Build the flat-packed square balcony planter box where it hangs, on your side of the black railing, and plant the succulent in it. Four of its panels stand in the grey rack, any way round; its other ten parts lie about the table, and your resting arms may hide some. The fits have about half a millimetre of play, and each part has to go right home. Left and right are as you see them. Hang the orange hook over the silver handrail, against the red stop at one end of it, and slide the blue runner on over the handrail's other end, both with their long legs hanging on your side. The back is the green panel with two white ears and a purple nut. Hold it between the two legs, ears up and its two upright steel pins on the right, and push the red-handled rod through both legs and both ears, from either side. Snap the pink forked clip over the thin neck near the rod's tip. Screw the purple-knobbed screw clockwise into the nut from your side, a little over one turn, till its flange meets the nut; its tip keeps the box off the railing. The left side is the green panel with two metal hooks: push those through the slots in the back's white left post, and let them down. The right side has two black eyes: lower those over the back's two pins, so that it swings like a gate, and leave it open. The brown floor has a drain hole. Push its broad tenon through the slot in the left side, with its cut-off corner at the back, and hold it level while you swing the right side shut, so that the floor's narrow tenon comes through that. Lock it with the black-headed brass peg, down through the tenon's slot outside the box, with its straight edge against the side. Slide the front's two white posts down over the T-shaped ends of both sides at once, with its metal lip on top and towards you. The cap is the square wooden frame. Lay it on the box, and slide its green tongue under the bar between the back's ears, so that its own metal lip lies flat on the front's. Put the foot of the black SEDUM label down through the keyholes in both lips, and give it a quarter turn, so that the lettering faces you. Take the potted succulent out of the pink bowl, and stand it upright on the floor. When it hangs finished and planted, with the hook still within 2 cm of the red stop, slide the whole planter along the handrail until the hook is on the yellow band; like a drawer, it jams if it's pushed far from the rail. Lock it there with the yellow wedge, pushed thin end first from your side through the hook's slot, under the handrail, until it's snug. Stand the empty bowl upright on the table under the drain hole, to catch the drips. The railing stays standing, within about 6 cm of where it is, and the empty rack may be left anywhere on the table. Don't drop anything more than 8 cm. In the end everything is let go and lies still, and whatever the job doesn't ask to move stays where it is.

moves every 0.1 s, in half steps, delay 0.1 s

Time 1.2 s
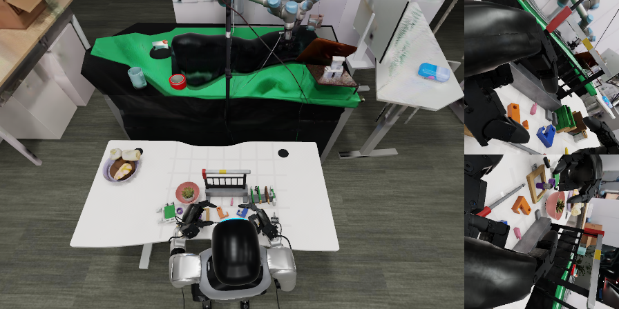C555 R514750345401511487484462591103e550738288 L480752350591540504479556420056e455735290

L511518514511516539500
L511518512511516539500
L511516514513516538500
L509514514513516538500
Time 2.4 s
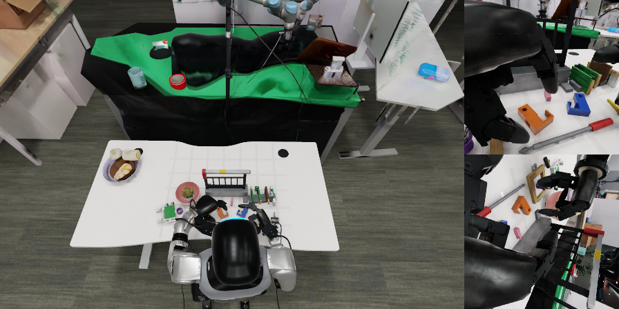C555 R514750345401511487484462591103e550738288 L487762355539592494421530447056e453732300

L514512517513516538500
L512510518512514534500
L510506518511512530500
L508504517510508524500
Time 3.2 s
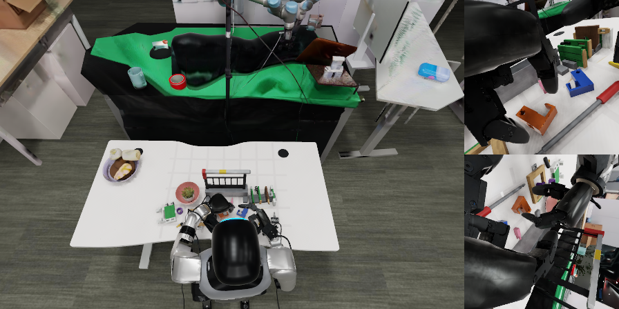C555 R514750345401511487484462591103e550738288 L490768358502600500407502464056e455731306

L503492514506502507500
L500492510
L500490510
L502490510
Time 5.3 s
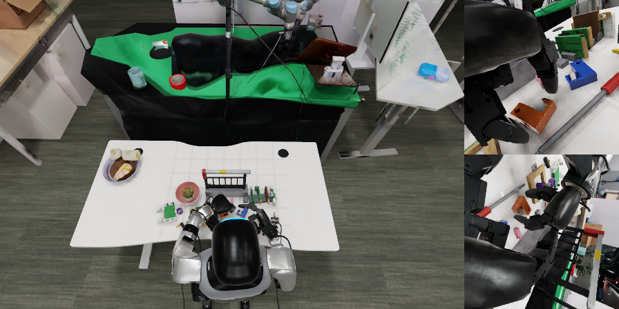C555 R514750345401511487484462591103e550738288 L491773360501600503407502463056e457730308

L500522498
L500516498
L497512497
L500506498
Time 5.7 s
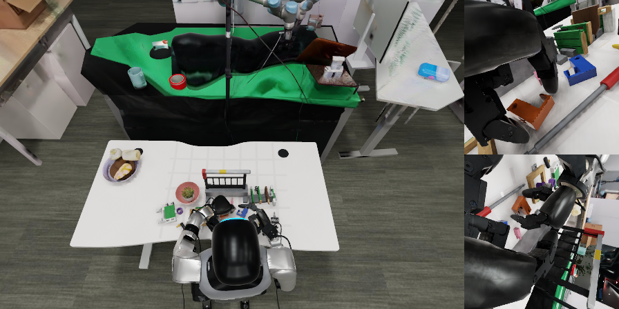C555 R514750345401511487484462591103e550738288 L491775360501600503407502463056e457730308

L500504498
L500504498
L500504498
L500504498
hold
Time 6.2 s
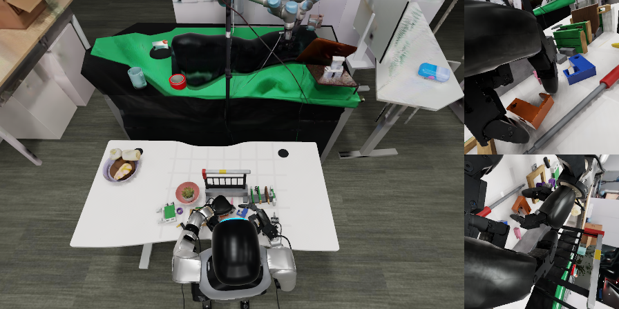C555 R514750345401511487484462591103e550738288 L491775359500600503407501464056e457730308

hold
hold
L498502499498500500460
L498502499498500500460
L500502500500500500460
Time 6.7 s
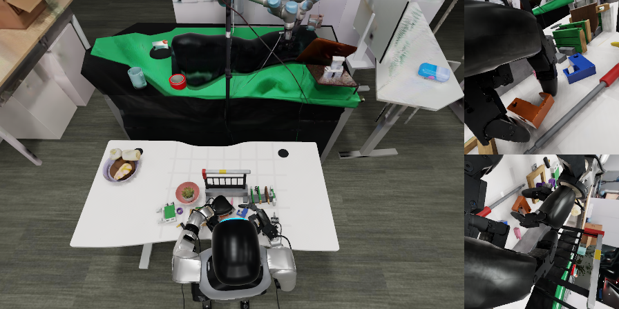C555 R514750345401511487484462591103e550738288 L491775359499600503407500464048e457730309

L502502500500498500460
L502502500500498498460
L502502500500498500460
L504492499
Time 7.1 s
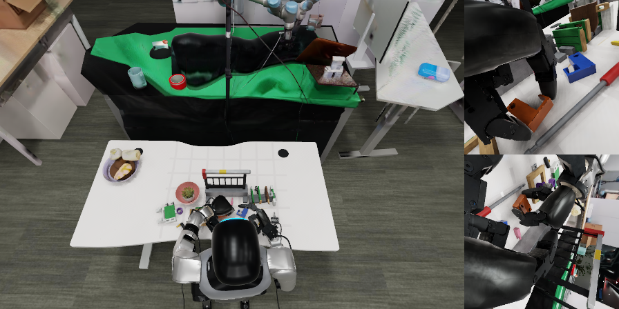C555 R514750345401511487484462591103e550738288 L490775359499600503406500465044e457730309

L504484501501498498490
L506468499
L504458499
L504446499
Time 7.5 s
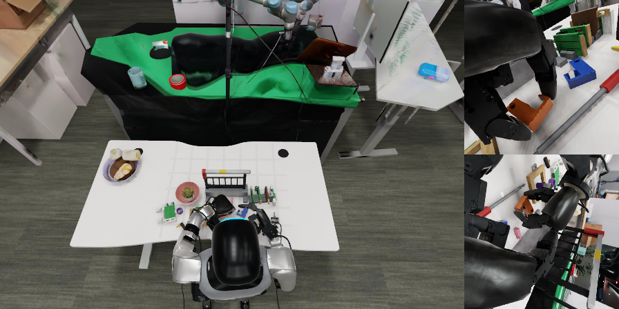C555 R514750345401511487484462591103e550738288 L492772360499600503407500464044e457730308

L500440500
L500458498
L501478498
L500496498
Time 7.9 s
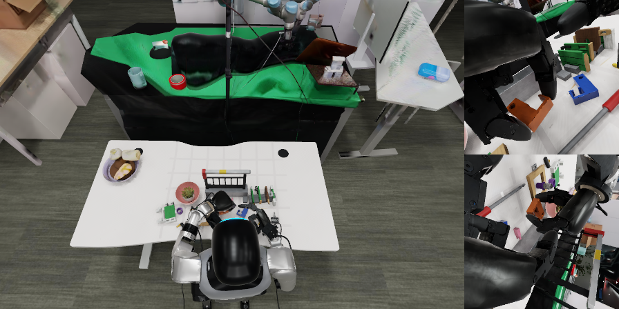C555 R514750345401511487484462591103e550738288 L492764360500600504407501464044e456730307

hold
hold
hold
R508482515507504488500 L490466500491492488490
R517462529515506478500 L481434505485486479490
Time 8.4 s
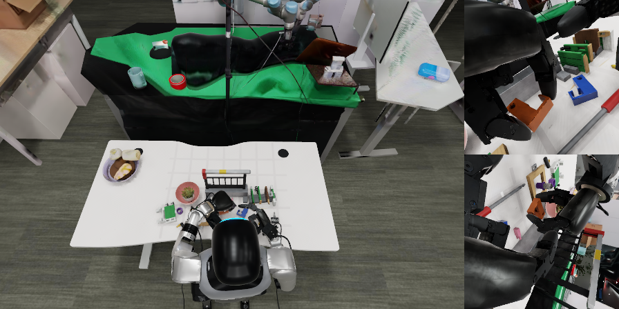C555 R514750346402512487483462591103e550738288 L492763360501600503407502463044e456730307

R520450541519510469500 L477412507481482470490
R519448545521512468500 L478410509480480468490
R515446548521512466500 L478410513480480468490
R514446552523512466500 L479414515481480470490
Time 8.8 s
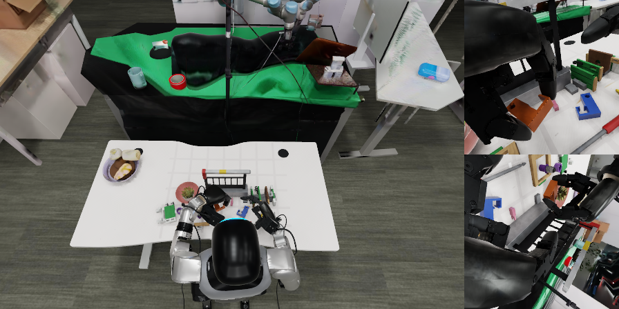C555 R516741352405529493480455587103e553737289 L488751361517598491413511452044e454729308

R510446553521512466500 L479420515481480470490
R507446556521512468500 L479426515481478470490
R503446559521514468500 L479430515481478470490
R502448561521514466500 L479432517481480470490
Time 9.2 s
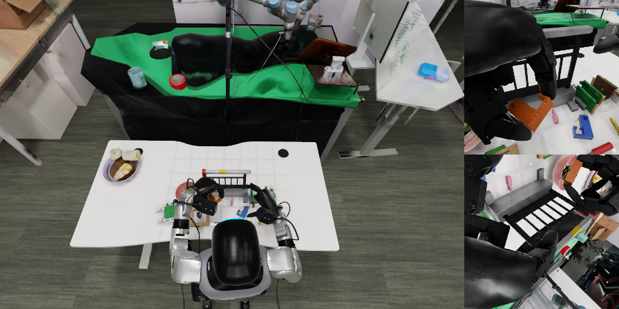C555 R516731361412548503474448581103e556735296 L484738363536592482423519439044e453728310

R498448562521514466500 L481438517481480470490
R494450563521512466500 L481442517479480470490
R490452564519512467500 L482450519479480470490
R488454564519514469500 L484452520481480472490
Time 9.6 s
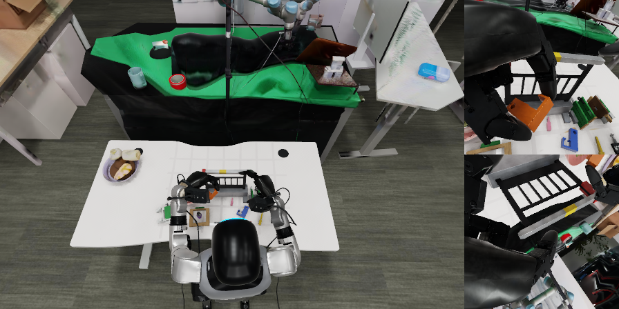C555 R514721371424563516468442575103e555733307 L480728366554581477435523427044e453726313

R494474546512512479500 L491468514487486480490
R492476547512512479500 L491472514485486481490
R488466554513512476500 L490468519482484477490
R491472543510508481500 L489466523479482472490
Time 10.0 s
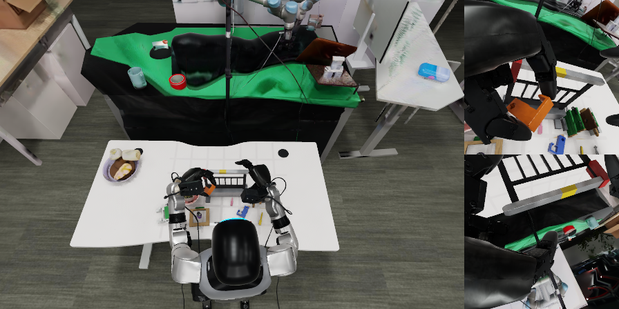C555 R510715379435571526463440571103e554729317 L478723368568570476446524419044e454724315

R501492522504506491500 L487470524479480470490
R508500508 L489474525479480470490
R508494508 L490476527479480472490
R508492506 L490480527479480472490
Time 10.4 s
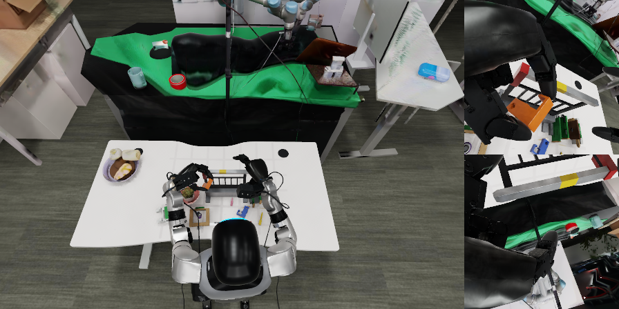C555 R509713383439574529460441570103e553727321 L476718373583551478463521410044e455722318

R508492506 L490484529479480472490
R506492507 L493488530479480472490
R505492505 L495490532479480472490
R503494503 L495494532479482472490
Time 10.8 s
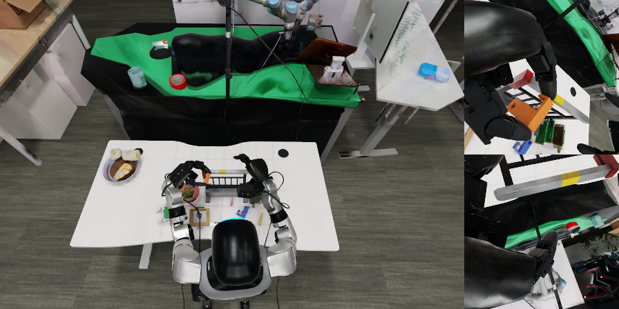C555 R509713383440574530461440570103e553727321 L474716377592534483477515404044e456721320

L496498534479482472490
L497502531480482474490
L499504529482484477490
L500504525486488483490
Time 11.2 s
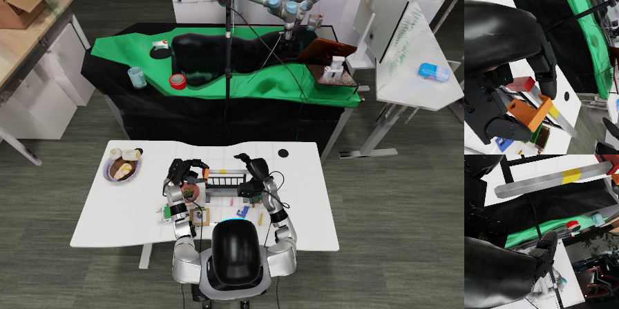C555 R509713383440574530461440570103e553727321 L473717382598515491490505401044e458720322

L503502520489492488490
L504502518491494490490
L504502518492494492490
L504502518494494491490
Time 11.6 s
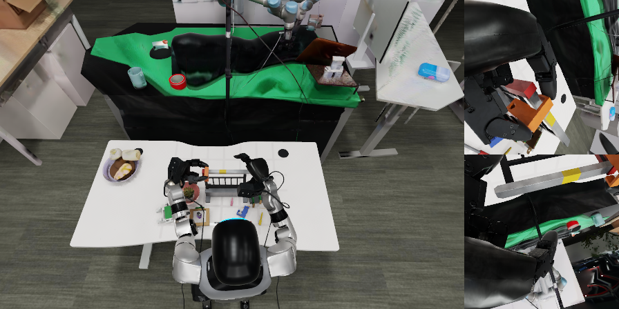C555 R509713383440574530461440570103e553727321 L472719385600504498498497400044e459719323

L506500515494494493490
L507496511
L506494507
L507492503
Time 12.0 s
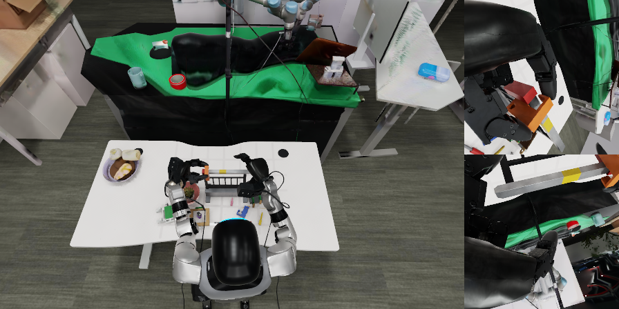C555 R509713383440574530461440570103e553727321 L472720387600500502502494400044e460718324

L507492503
L505492503
L505492503
L504494501
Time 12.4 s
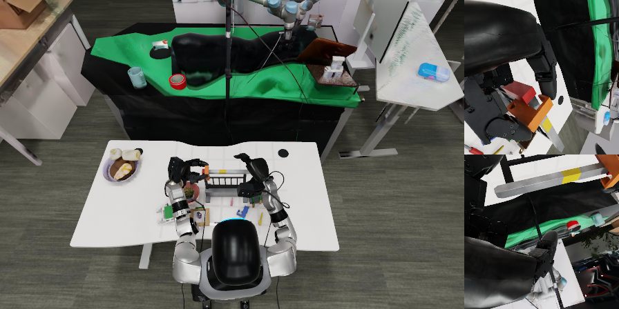C555 R509713383440574530461440570103e553727321 L473720387600499502502494400044e460718324

L502496501
L502496501
hold
hold
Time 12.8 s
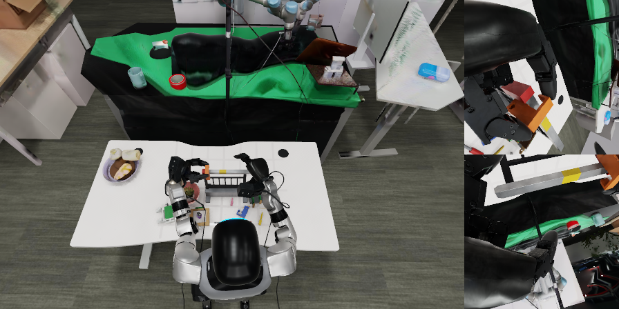C555 R509713383440574530461440570103e553727321 L473720387600500501501495400044e460717324

hold
L500504502498502500490
L502512501
L502520501
L502526501
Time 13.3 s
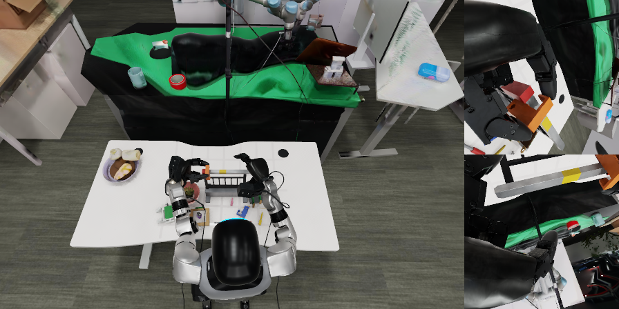C555 R509712383440574530461440570103e553727321 L473720387600501499499494400044e459717325

L500526502
L494526501
L490526500
L488522501
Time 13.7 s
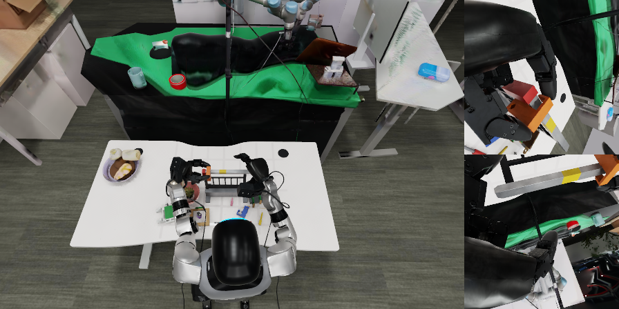C555 R509712383440574530461440570103e553727321 L474723387600501498498495400044e459717325

L488518501496496499490
L490514500496494499490
L494508499
L496504499500498498490
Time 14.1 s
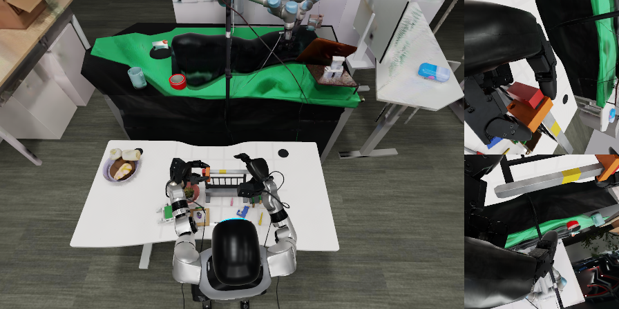C555 R509712383440574530461440570103e553727321 L473725387600502498498494400044e459717324

L498504499
L498504499
hold
hold
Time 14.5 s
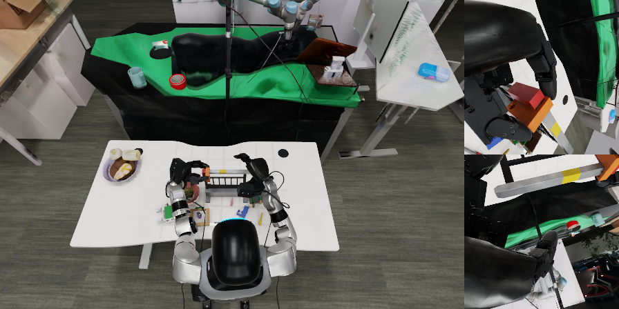C555 R509712383440574530461440570103e553727321 L473725387600502499499494400044e459717324

L498504500
hold
L498504500
hold
hold
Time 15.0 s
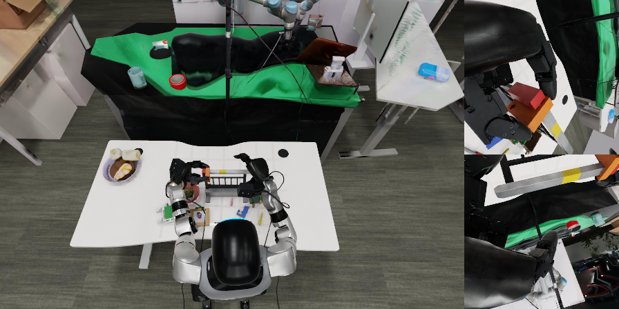C555 R509712383440574530461440570103e553727321 L473725387600501499499494400044e459717324

L498500500498498500520
L498500500498498500520
L498500500500500500516
L500500498500500500511
L501502498500500500508
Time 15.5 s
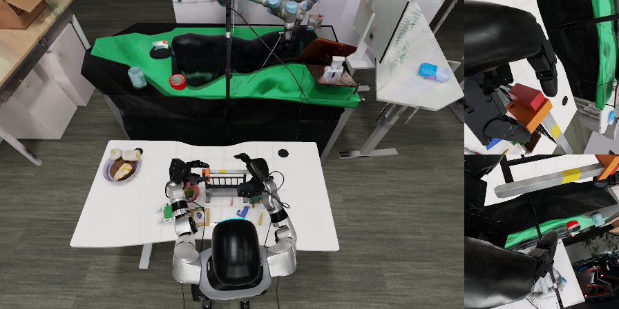C555 R509712383440574530461440570103e553727321 L472725387600501500500494400052e459717324

L502500500500500500507
L504502499498502500506
L502502500498502500505
L502500500500500500505
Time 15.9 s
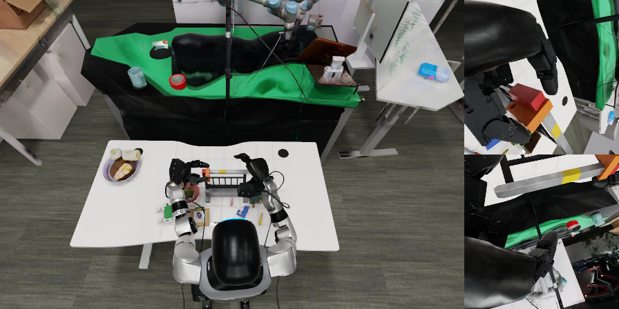C555 R509712383440574530461440570103e553727321 L473725387600501500500494400054e459717324

L488498501500500500505
L476496502
L480498501
L484496500
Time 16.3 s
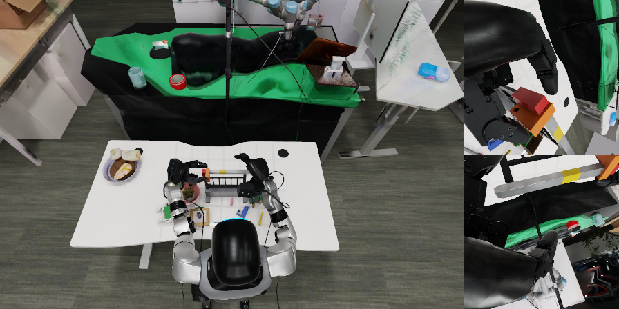C555 R509712383440574530461440570103e553727321 L470725387600502500500493400054e457716324

L484494500503502497500
L482494500
L484494502
L484494502
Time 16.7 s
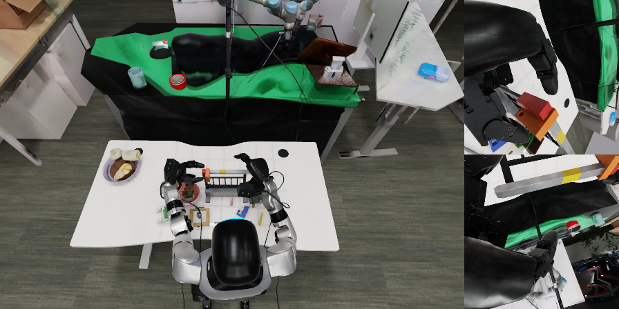C555 R509712383440574530461440570103e553727321 L467725387600502500500493400054e455715325

L484494502
L486496501
L492496500
L496496501
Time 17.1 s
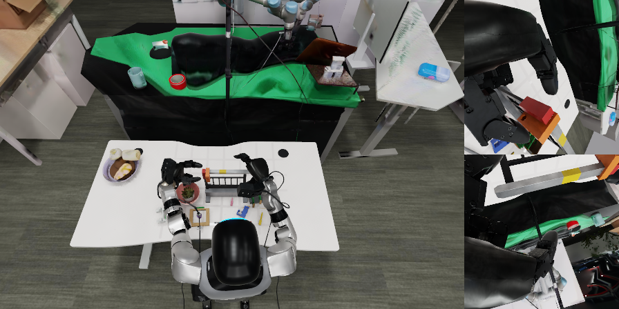C555 R509712383440574530461440570103e553727321 L464725387600501499500493400054e453712325

L498494500
L498496500
L498494500
L498494500
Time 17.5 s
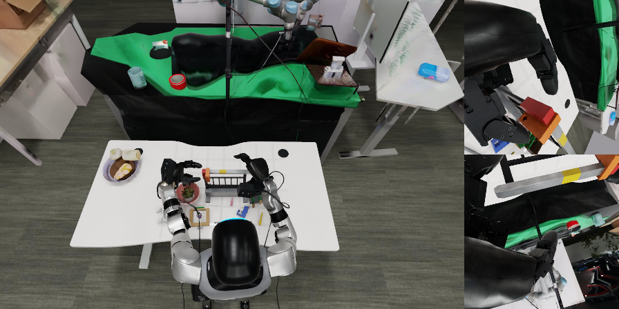C555 R509712383440574530461440570103e553727321 L464725387600501499499493400054e453712326

L498494500
L498496500
hold
hold
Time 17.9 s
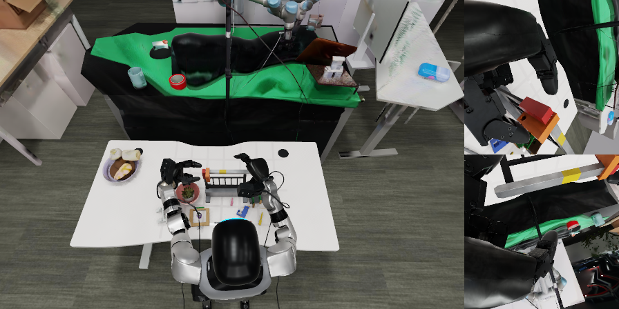C555 R509712383440574530461440570103e553727321 L464725387600501499499494400054e453712326

hold
R510520479497492488460
R520538461495486477460
R523552448495480468460
R516556447495476468474
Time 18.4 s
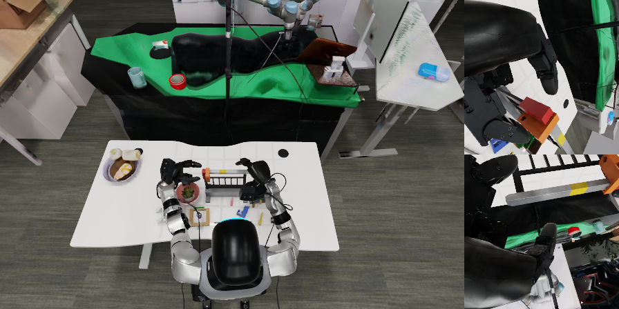C555 R513718379448581526451447569067e557727318 L464725387600501499500494400054e453712326

R513560448495476470486
R509564451493476471495
R506568454493476471500
R505572458493476469500
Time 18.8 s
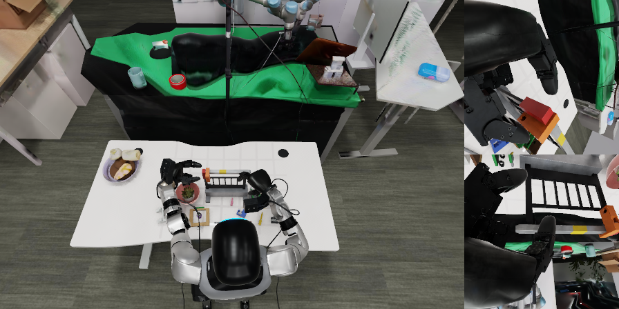C555 R514727371459590517435458563054e562727314 L464725387600501499500494400054e453712326

R504552474495486479500
R505556478495486479500
R504566474494486475500
R503558479493488479500
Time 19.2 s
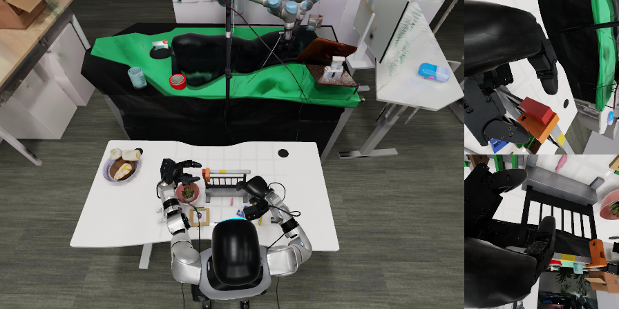C555 R514737366471595511423470556054e564726312 L464725387600501499499494400054e453712326

R499560480493488479500
R499570480495486477500
R498560484495488481500
R496560484495488481500
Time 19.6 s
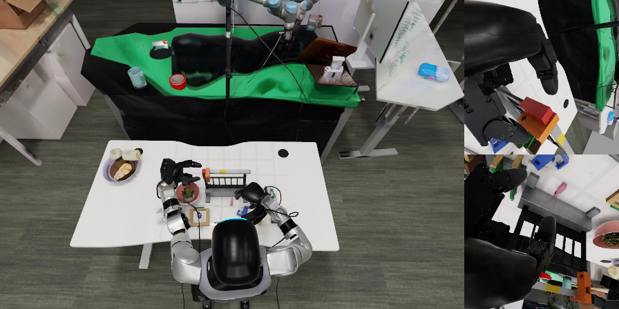C555 R513747362484599507415483550054e564726312 L464725387600501499499494400054e453712326

R493558487496488482500
R493558487496488482500
R496546491495492487500
R498538492495494489500
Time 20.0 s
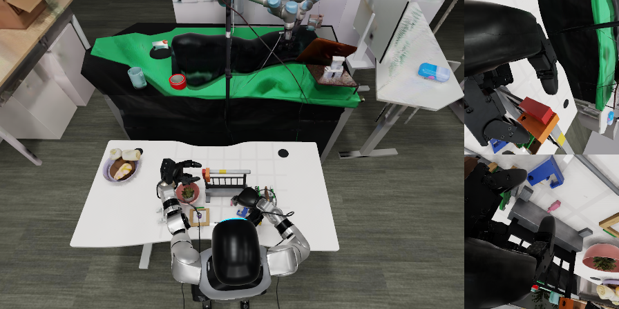C555 R512756360494600504410493543054e562727313 L464725387600501499499494400054e453712326

R498534492496496491500
R497530495496496493500
R497524495497496495500
R497522495499496496500
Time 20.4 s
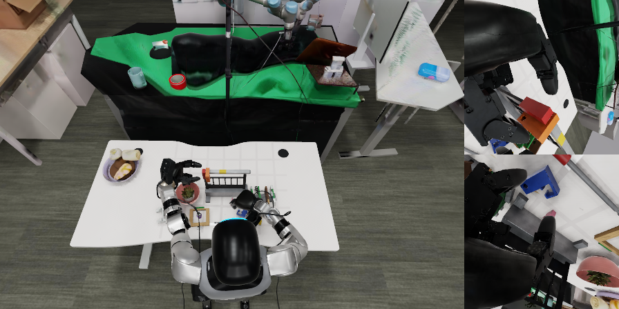C555 R511762360500600503408499540054e560728314 L464725387600501499499494400054e453712326

R499520494499498496500
R497520497497498495500
R497520497497498495500
R499514496
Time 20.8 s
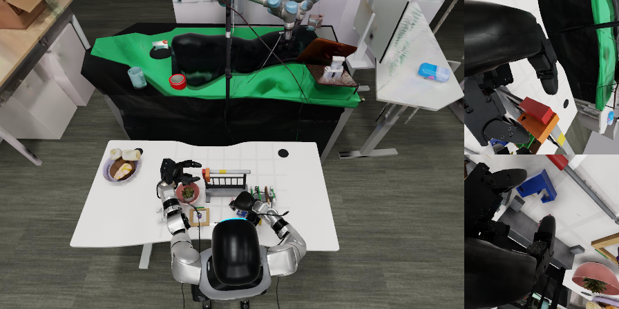C555 R510764359503600502408502538054e559728314 L464725387600501499499494400054e453712326

R501510496
R501504498
R501504498
R501504496
R501504498
hold
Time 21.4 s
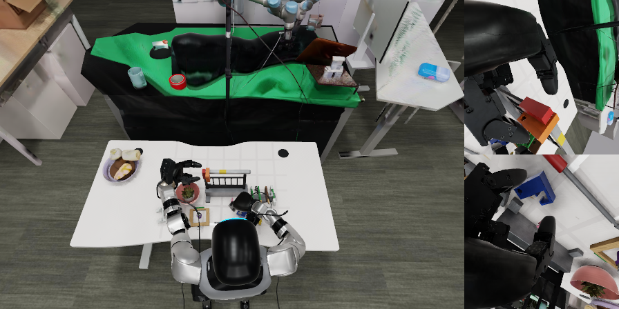C555 R510766359504600502407503538054e559728315 L464725387600501499499494400054e453712326

hold
hold
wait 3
R500514500
R500524500
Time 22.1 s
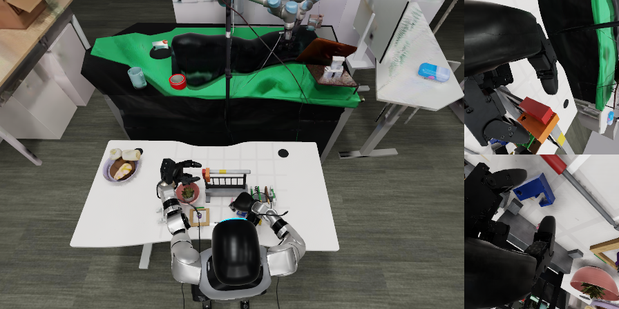C555 R510766359504600502408503538054e558728315 L464725387600501499499494400054e453712326

R500526500
R500524500
R500520502500498500500
R500518502
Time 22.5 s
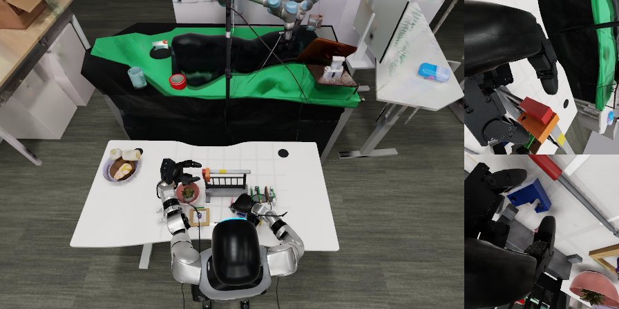C555 R510771359503600501408503538054e557729315 L464725387600501499499494400054e453712326

R500512502
R500512500
R499512502
R499516502
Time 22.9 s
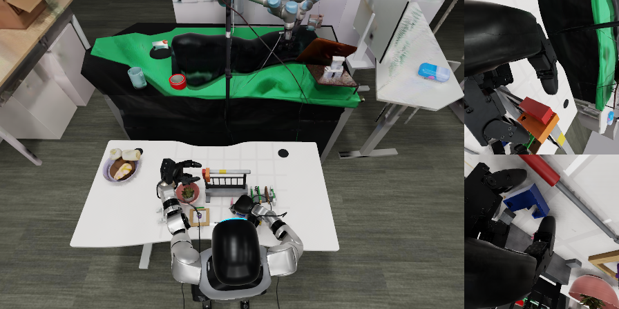C555 R511773359503600501408502538054e557729315 L464725387600501499499494400054e453712326

R499510502
R500506502
R500504500
R500504500
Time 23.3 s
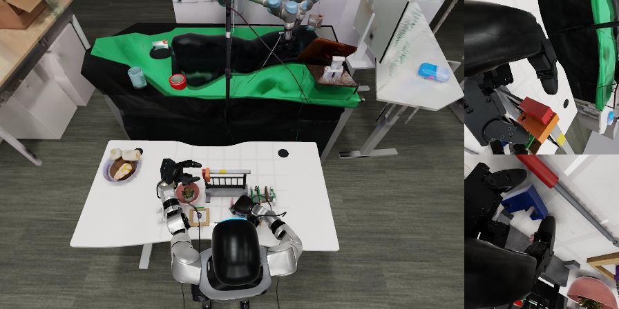C555 R510774359503600500407502537054e556729315 L464725387600501499499494400054e453712326

R500504500
R500504500
R498504500
R498504500
R500504500
R500504500
R500504500
R500504500
R500504500
R500504500
R500504500502500500460
R498504500502500500460
R498504500502500500460
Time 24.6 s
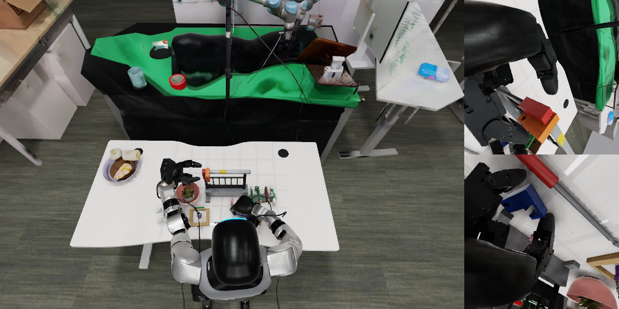C555 R510774359503600501407502537049e556729315 L464725387600501499499494400054e453712326

R500504500502502500460
R500504500502502500460
R500504500502502500460
R500496500500500498490
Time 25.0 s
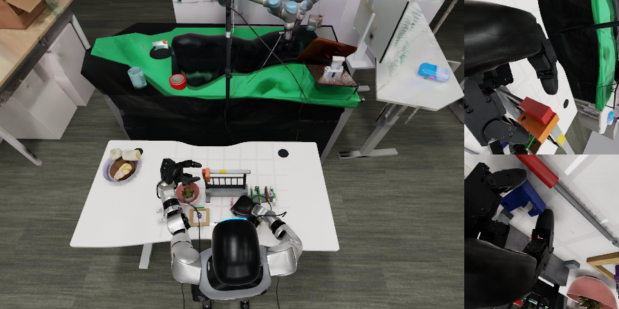C555 R510774359503600501407502537046e556729315 L464725387600501499499494400054e453712326

R500488500
R500470498
R500456500
R499444502
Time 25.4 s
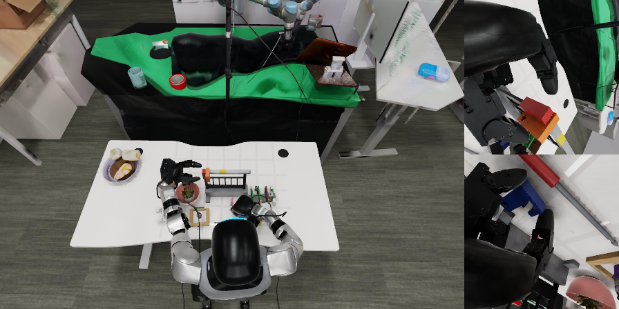C555 R511772358505600501407504536046e557729315 L464725387600501499499494400054e453712326

R499438502
R499456502
R498476500
R498492500
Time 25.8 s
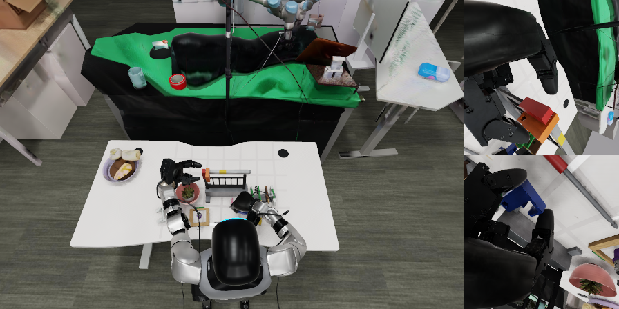C555 R510764358504600501407503536046e559728315 L464725387600501499499494400054e453712326

R500496502
R500496502
R500496502
R500496502
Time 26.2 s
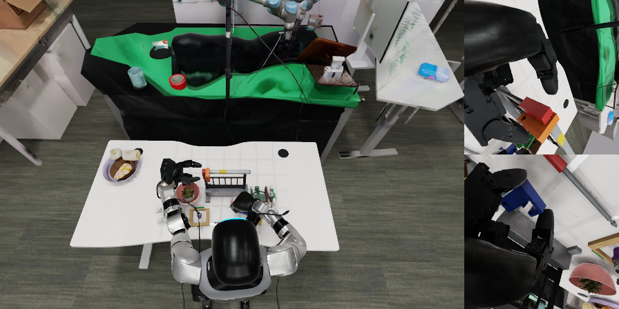C555 R510763358504600501407503536046e559728315 L464725387600501499499494400054e453712326

hold
hold
hold
hold
R498490499496500511490 L507474486509498502478
